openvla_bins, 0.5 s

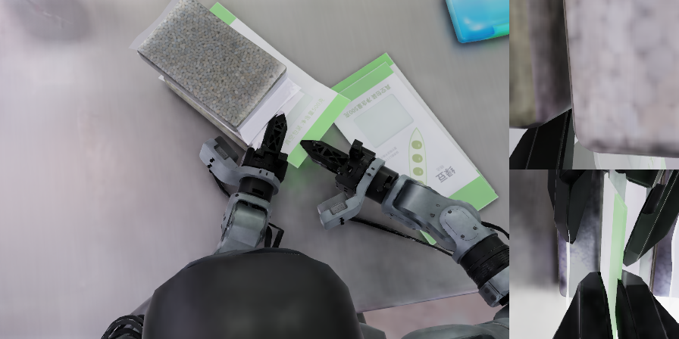R 78 -35 660, -81 -47 34, -18 -35 -92, 3. L 33 -69 681, 28 -86 42, 25 -36 -90, 32. Camera 687, 0 -20 -98

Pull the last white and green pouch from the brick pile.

140 137 125 128 128 128 0 129 128 128 128 128 128 101
